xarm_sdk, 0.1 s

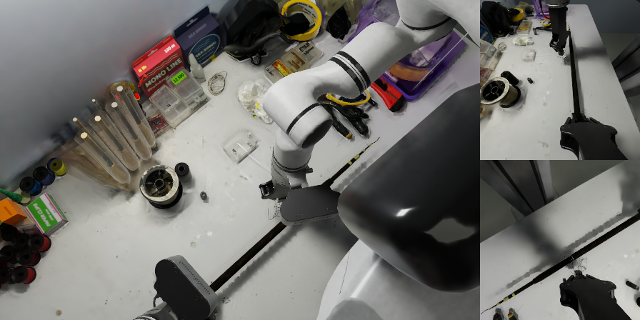R 209 -11 38, -8 4 -100, 48 88 0, 0. L 165 219 47, 1 -42 -91, -100 -1 0, 15. Camera 115 181 850, 24 -21 -95, -66 -75 0
right.set_servo_cartesian([208.6, -10.9, 38.3, -179.9, -5.0, 151.2])
right.set_gripper_position(3)
left.set_servo_cartesian([164.9, 219.3, 46.9, -179.7, -25.0, -89.8])
left.set_gripper_position(207)

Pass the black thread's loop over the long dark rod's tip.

right.set_servo_cartesian([210.7, -11.2, 28.2, -179.9, -4.9, 151.2])
right.set_gripper_position(0)
left.set_servo_cartesian([164.5, 218.2, 34.7, -179.8, -25.0, -89.8])
left.set_gripper_position(0)
